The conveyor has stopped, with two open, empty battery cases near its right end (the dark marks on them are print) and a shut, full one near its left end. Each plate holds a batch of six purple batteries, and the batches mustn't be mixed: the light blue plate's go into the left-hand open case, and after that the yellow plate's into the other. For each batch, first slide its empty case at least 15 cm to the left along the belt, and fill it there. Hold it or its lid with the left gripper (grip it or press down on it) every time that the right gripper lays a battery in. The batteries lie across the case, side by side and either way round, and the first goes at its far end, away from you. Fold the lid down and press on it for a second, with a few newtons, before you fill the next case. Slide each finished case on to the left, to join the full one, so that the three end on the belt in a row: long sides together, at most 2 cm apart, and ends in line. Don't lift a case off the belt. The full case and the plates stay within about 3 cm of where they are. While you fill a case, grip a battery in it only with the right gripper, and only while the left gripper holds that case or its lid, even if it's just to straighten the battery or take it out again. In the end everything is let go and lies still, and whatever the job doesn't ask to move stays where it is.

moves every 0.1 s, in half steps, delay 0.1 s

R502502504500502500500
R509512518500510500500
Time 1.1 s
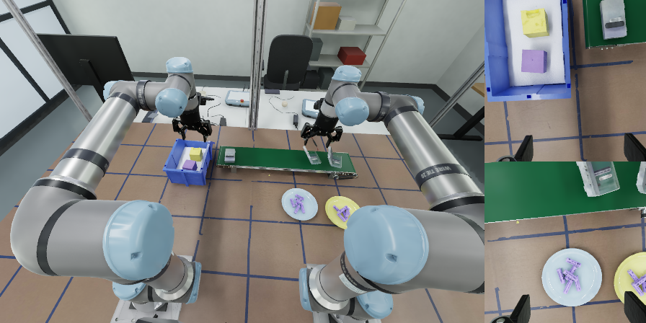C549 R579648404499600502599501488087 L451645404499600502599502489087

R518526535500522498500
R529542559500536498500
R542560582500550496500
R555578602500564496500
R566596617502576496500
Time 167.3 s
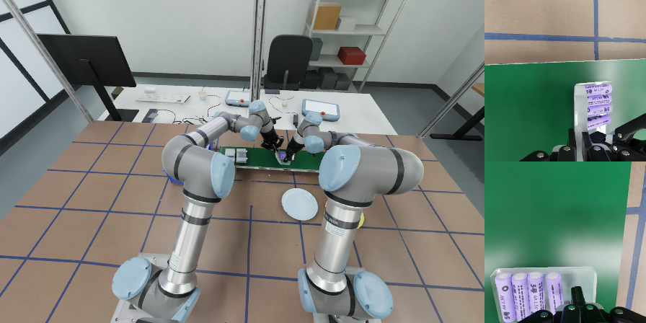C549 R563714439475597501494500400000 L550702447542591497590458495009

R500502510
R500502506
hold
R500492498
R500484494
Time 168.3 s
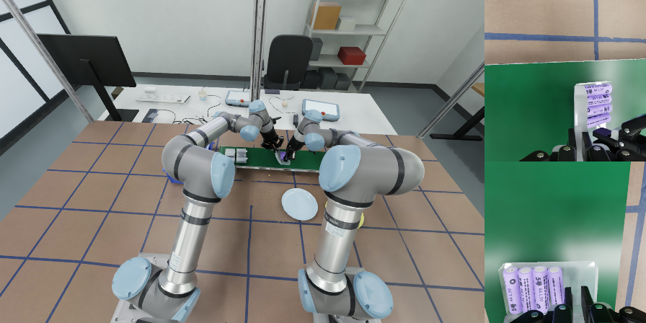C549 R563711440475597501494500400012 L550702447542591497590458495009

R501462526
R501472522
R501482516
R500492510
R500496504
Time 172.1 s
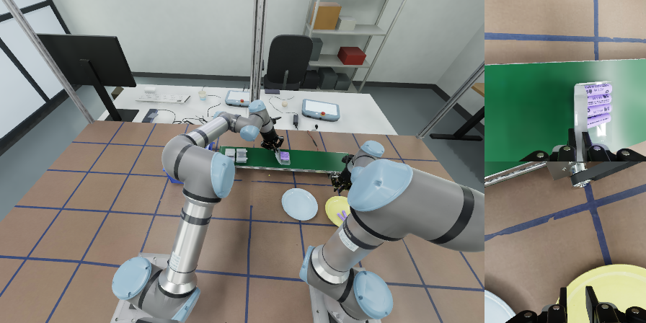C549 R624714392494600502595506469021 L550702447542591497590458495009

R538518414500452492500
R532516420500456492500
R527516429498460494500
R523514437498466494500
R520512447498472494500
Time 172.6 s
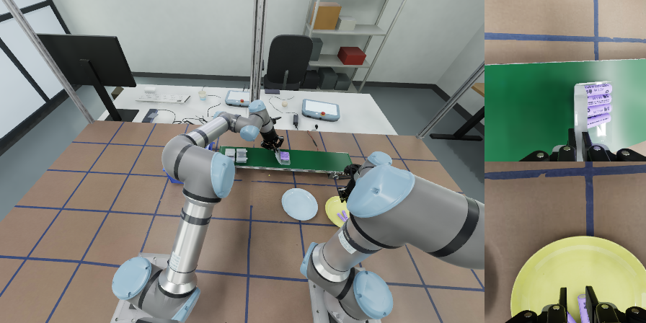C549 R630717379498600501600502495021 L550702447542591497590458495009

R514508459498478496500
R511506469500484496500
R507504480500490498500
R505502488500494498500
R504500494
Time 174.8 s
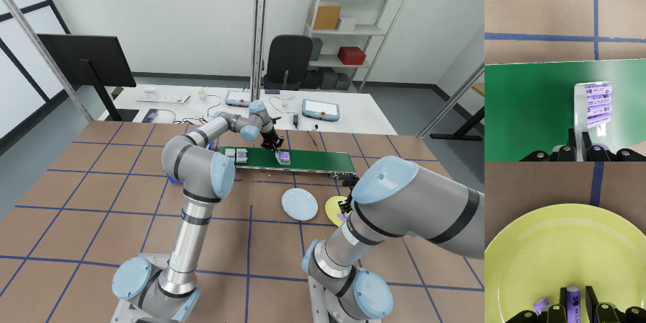C549 R633729371500600503600500509021 L550702447542591497590458495009

R498506500500500500479
hold
R498500500500500500486
R498500500500500500486
R498488500500500502486
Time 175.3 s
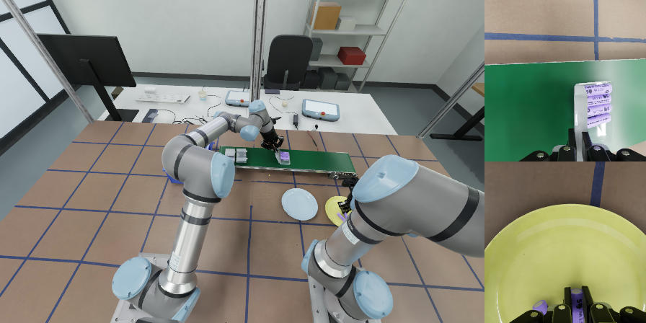C549 R633730371500600503600500509013 L550702447542591497590458495009

R498476498
R498466500
R500458502
R500454502
R500452502
R500462502
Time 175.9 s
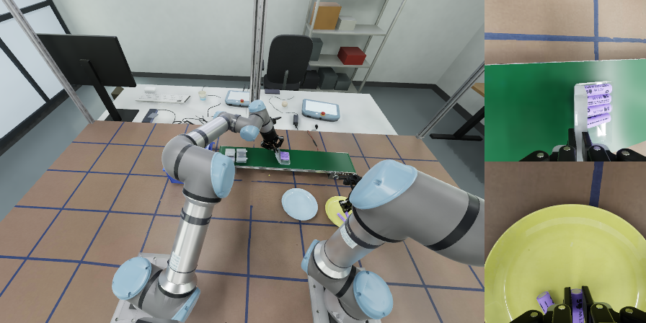C549 R633726370500600503600500509013 L550702447542591497590458495009

R500472502
R500484502
R500490504
R500494504
R500496504
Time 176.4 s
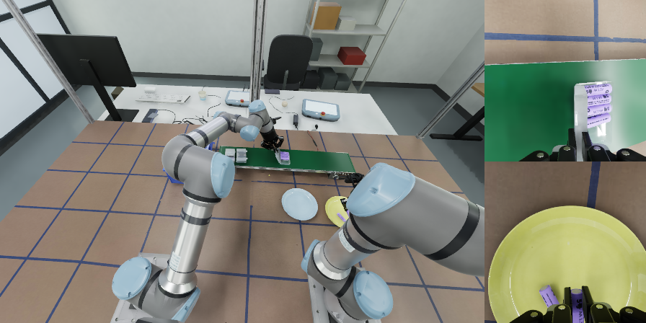C549 R633722370500600503600500509013 L550702447542591497590458495009

R500498504
hold
hold
hold
hold
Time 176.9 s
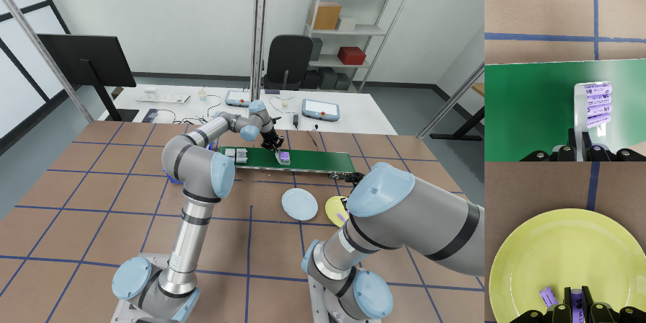C549 R633722371499600503600500509013 L550702447542591497590458495009

hold
R498500500500502500490
R498500504500504500490
R495496512500510500490
R493494524500514502490
R490490537500522502490
R484488547500528504490
R481484557500534506490
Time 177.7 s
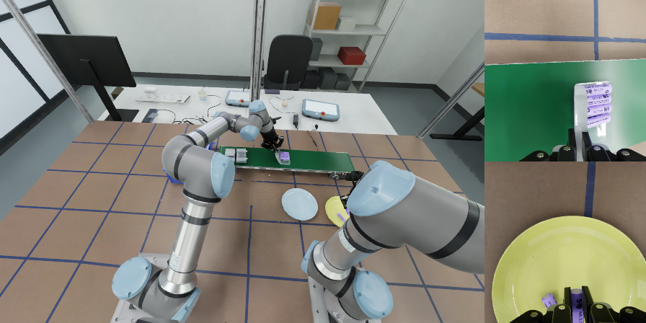C549 R633721373499600503600501504013 L550702447542591497590458495009

R475482567500538508490
R470480576500544508490
R464480584500548510490
R458478590498554510490
R450476596498558510490
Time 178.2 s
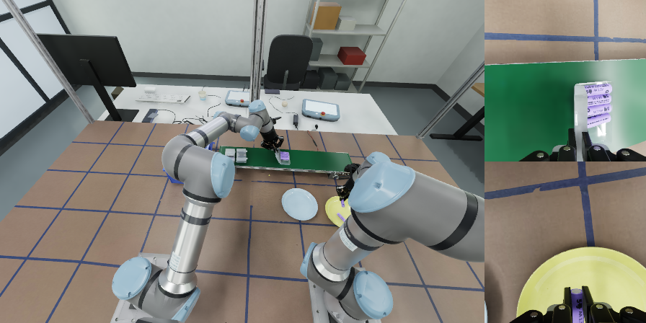C549 R629718384496600504598505482013 L550702447542591497590458495009

R445476603497560512490
R437474605497564512490
R429474607495566512490
R421474610495568514490
R415476610493568514490
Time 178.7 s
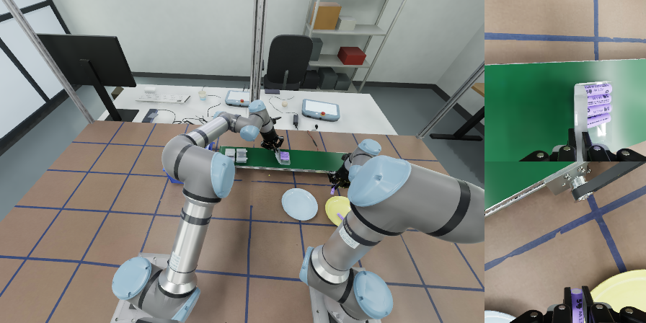C549 R621715399491600505587510452013 L550702447542591497590458495009

R409476608493570514490
R403476607491570514490
R397476603489570515490
R393478599489570513490
R390478595487568513490
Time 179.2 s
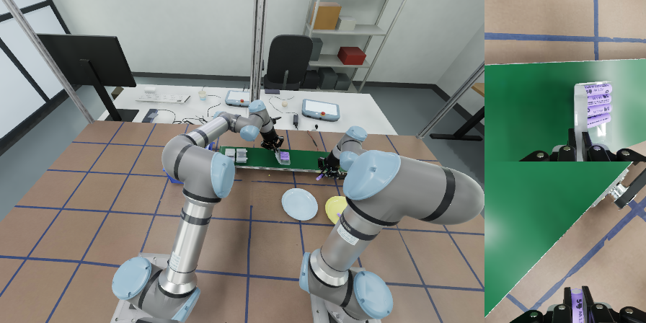C549 R607711415486599505563513424013 L550702447542591497590458495009

R388480589487566513490
R388482583487564513490
R388482577487562513490
R389484571484558511490
R393486563484556511490
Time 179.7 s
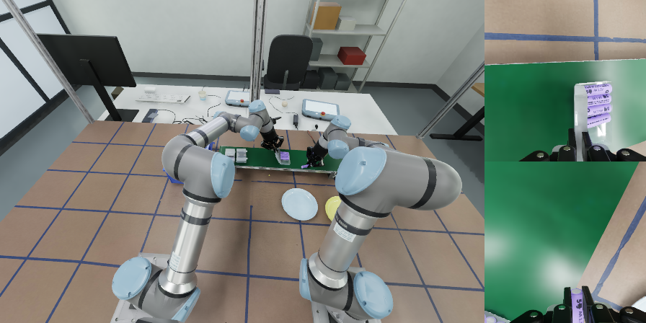C549 R591708429481598504533510406013 L550702447542591497590458495009

R399488557484550509490
R404488549486546509490
R414490542488542507490
R424492536488536505490
R435494529490530504490
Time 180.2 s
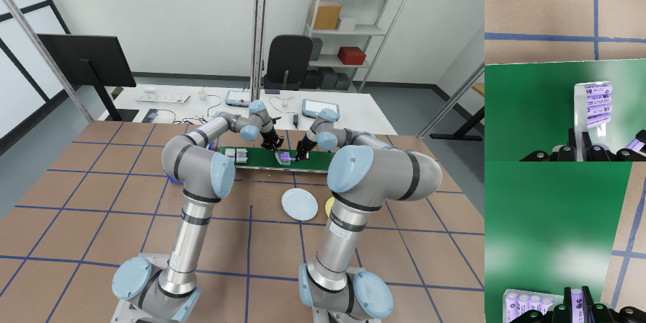C549 R576706437477597502507504400013 L550702447542591497590458495009

R447494521492524504490
R461496514494516502490
R474498509496510502490
R484498505498506500490
R492500502
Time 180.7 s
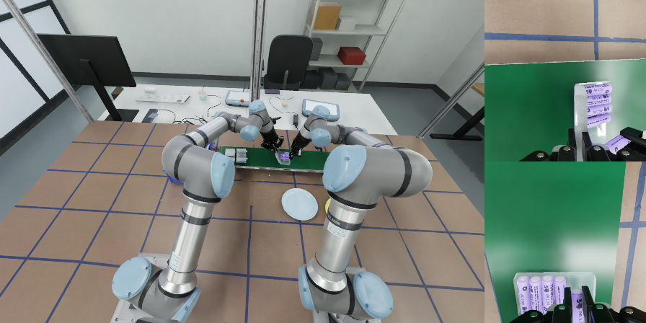C549 R569706440476597501495500400013 L550702447542591497590458495009

R496500500
hold
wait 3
R500508500
R500516500
R500522500
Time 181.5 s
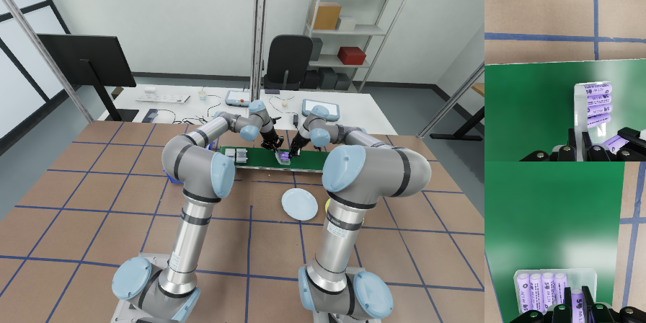C549 R568706441476597502494500400013 L550702447542591497590458495009

R500524498
R500526498
R500522498
R500520498
R500516498
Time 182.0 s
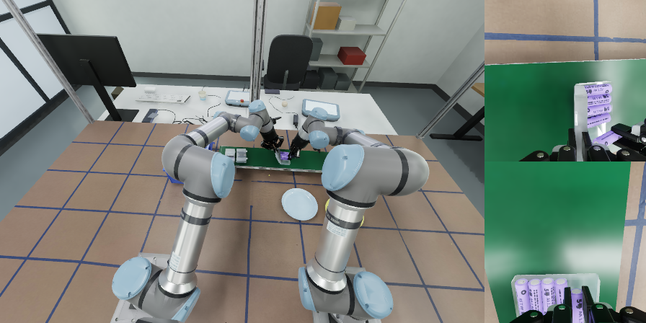C549 R568709441476597502494500400013 L550702447542591497590458495009

R502512498
R502508498500500500514
R502506498500500500508
R502502498500500500508
R502502498500500500508
